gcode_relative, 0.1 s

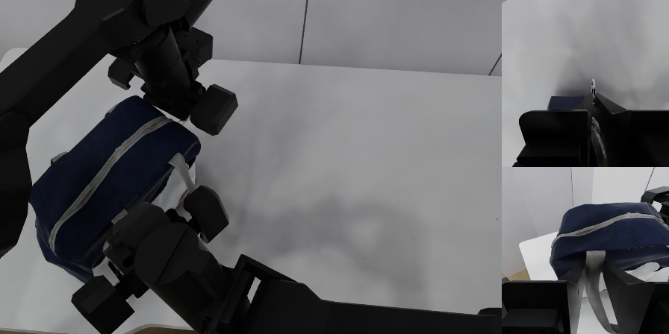R 211 117 180, 61 71 -34, 76 -64 3, 16. L 425 81 154, 21 -8 -97, -48 -88 -3, 1. Camera -32 -49 673, 57 3 -82, 6 -100 0

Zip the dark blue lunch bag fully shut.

T1 G91 G1 X0.0 Y0.0 Z0.0 A0.0 B0.0 C0.0 S0.0
T2 G91 G1 X1.3 Y-0.6 Z-0.1 A-0.2 B-0.1 C0.1 S0.0
